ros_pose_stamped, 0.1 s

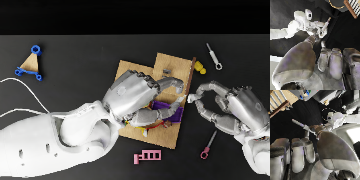R 392 -116 316, 27 85 -45, -94 15 -30, 10, tips -44 -85 192, -42 -102 192, -26 -77 96, -8 -80 90, 10 -86 79. L 381 -61 366, 7 -86 -50, 94 -12 33, 18, tips -45 82 192, -43 107 192, -25 79 99, -6 81 93, 14 87 84. Camera 260 33 1030, 20 0 -98, 2 -100 0
right_pose: {position: {x: 0.3920, y: -0.1158, z: 0.3159}, orientation: {x: -0.610, y: 0.592, z: 0.234, w: 0.471}}
right_gripper: {position: 0.0101}
right_thumb: {thumb_x: -0.0442, thumb_y: -0.0851, thumb_z: 0.1916}
right_index: {index_x: -0.0417, index_y: -0.1015, index_z: 0.1920}
right_middle: {middle_x: -0.0264, middle_y: -0.0771, middle_z: 0.0957}
right_ring: {ring_x: -0.0083, ring_y: -0.0800, ring_z: 0.0902}
right_little: {little_x: 0.0100, little_y: -0.0862, little_z: 0.0792}
left_pose: {position: {x: 0.3812, y: -0.0611, z: 0.3661}, orientation: {x: 0.701, y: 0.509, z: -0.260, w: 0.426}}
left_gripper: {position: 0.0178}
left_thumb: {thumb_x: -0.0452, thumb_y: 0.0816, thumb_z: 0.1916}
left_index: {index_x: -0.0433, index_y: 0.1068, index_z: 0.1915}
left_middle: {middle_x: -0.0248, middle_y: 0.0794, middle_z: 0.0985}
left_ring: {ring_x: -0.0056, ring_y: 0.0811, ring_z: 0.0931}
left_little: {little_x: 0.0138, little_y: 0.0868, little_z: 0.0836}

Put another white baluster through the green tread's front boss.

right_pose: {position: {x: 0.3920, y: -0.1159, z: 0.3159}, orientation: {x: -0.610, y: 0.592, z: 0.234, w: 0.471}}
right_gripper: {position: 0.0000}
right_ring: {ring_x: -0.0083, ring_y: -0.0801, ring_z: 0.0902}
right_little: {little_x: 0.0099, little_y: -0.0863, little_z: 0.0790}
left_pose: {position: {x: 0.3813, y: -0.0638, z: 0.3636}, orientation: {x: 0.699, y: 0.508, z: -0.262, w: 0.429}}
left_gripper: {position: 0.0471}
left_thumb: {thumb_x: -0.0485, thumb_y: 0.0748, thumb_z: 0.1943}
left_index: {index_x: -0.0464, index_y: 0.1152, index_z: 0.1946}
left_middle: {middle_x: -0.0248, middle_y: 0.0794, middle_z: 0.0986}
